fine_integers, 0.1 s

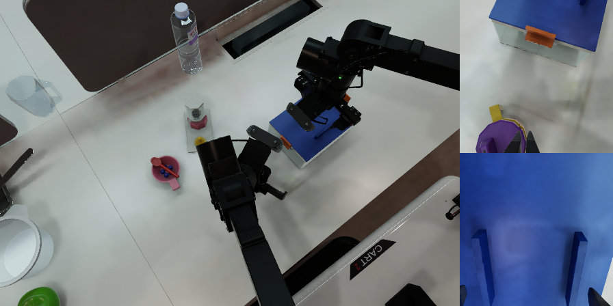R 383 -101 108, 0 0 -100, 100 7 0, 88. L 351 112 128, 19 -60 -78, -93 -37 6, 5. Camera 206 291 772, 30 -21 -93, -57 -82 0
38340,-10077,10838,21441,22954,-53,8806,35091,11246,12798,21815,-14488,7244,452

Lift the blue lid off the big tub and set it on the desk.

38451,-10068,9644,21379,23004,-18,8860,35098,11236,12820,21793,-14505,7228,400
